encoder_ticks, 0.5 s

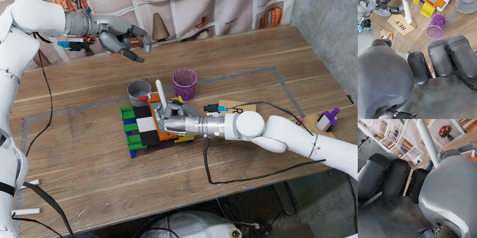R joints -33 -55 -50 -115 -152 3 -15, 566 -11 179, 98 20 2, 20 -98 8, 12, tips -31 -158 224, -28 -178 225, -10 -145 131, 11 -149 125, 27 -153 115. L joints -21 32 66 -51 -19 -22 -61, 620 28 341, -49 -50 -71, 84 -50 -24, 38, tips -31 141 236, -30 188 236, -4 146 139, 19 148 135, 33 153 123. Camera 48 86 875, 53 -15 -83, -27 -96 0
1673,1425,1481,744,319,2079,1875,12,-31,-158,224,-28,-178,225,-10,-145,131,11,-149,125,27,-153,115,1806,2416,2799,1462,1831,1799,1357,38,-31,141,236,-30,188,236,-4,146,139,19,148,135,33,153,123

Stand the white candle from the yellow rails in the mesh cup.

1673,1425,1481,744,319,2080,1876,0,-31,-158,224,-28,-178,225,-10,-145,131,11,-149,125,27,-153,115,1876,2333,2782,1664,1771,1769,1338,40,-30,142,236,-30,187,236,-4,146,139,19,148,135,33,153,123
